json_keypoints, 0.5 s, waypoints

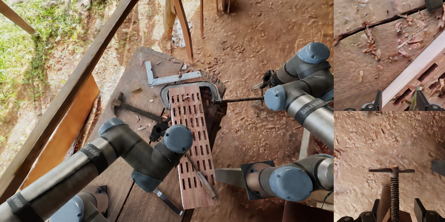R 398 -471 117, 0 0 -100, -100 5 0, 50. L 180 0 134, 0 0 -100, 68 -73 0, 50. Camera 113 40 897, 30 -4 -95, -13 -99 0
{"right": {"points": [398.1, -471.1, 237.2, 433.3, -473.1, 117.2, 362.9, -469.6, 117.2]}, "left": {"points": [180.2, -0.3, 254.4, 203.8, -26.0, 134.4, 156.2, 25.5, 134.5]}}

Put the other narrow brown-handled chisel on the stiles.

{"right": {"points": [398.0, -471.0, 237.0, 433.2, -473.1, 117.0, 362.9, -469.6, 117.0]}, "left": {"points": [261.5, 213.8, 210.3, 294.7, 202.6, 90.3, 228.3, 224.9, 90.3]}}
